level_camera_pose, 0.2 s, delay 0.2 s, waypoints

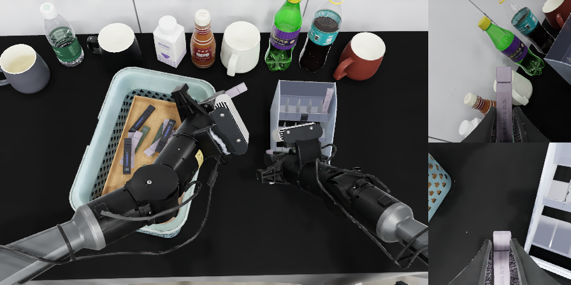R 127 763 305, -39 74 55, 91 25 32, 13. L 19 595 339, 40 36 84, 49 69 -53, 13. Camera 856, 1 91 41, 100 -1 0
R532691326461574555591525532013 L505649335540536584549569447013

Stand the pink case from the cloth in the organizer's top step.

R544668346480528594597517516008 L505649335540536584550569447007
